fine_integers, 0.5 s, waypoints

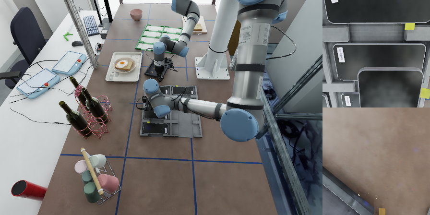R 424 164 15, 0 0 -100, -35 94 0, 18. L 445 449 85, 0 -35 -94, 100 -1 1, 76. Camera 369 1127 995, 3 -58 -82, -100 -4 -1
42385,16362,1476,-5519,30884,-65,1850,44492,44901,8498,20358,20131,-3641,7616

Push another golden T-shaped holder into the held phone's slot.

42465,16220,1320,-5516,30891,-88,1791,44492,44901,8498,20359,20131,-3642,3571
